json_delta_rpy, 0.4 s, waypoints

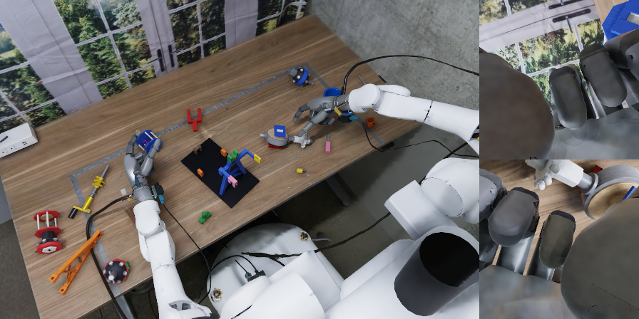R 452 -270 88, -14 60 -78, -73 47 50, 95, tips -73 -101 236, -75 -216 234, -24 -130 145, -1 -129 144, 15 -132 138. L 649 193 151, 38 -91 16, 84 27 -47, 94, tips -70 115 220, -75 229 218, -26 152 124, -7 162 127, 13 158 114. Camera -15 290 1093, 42 -27 -87, -54 -84 0

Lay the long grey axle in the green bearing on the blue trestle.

{"right": {"position": {"x": 27.7, "y": 55.3, "z": -39.7}, "rotation": {"roll": -15.2, "pitch": 1.6, "yaw": 9.2}}}
